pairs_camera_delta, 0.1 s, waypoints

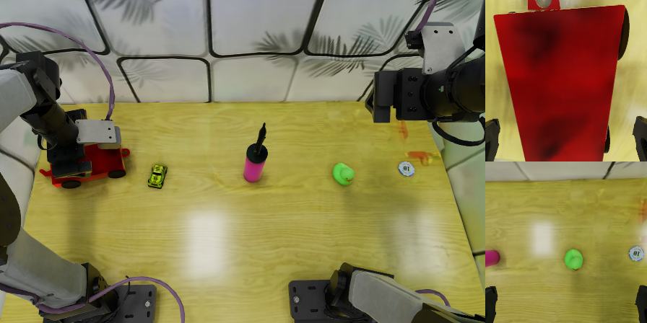R 244 -91 479, -7 -7 100, 100 -1 7, 90. L -347 -14 675, -5 41 91, 27 88 -39, 90. Camera 700, 5 -40 -91

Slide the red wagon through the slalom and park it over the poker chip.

L: position x=-3 y=+0 z=+4 rotation rx=+0.1 ry=-0.3 rz=-0.8
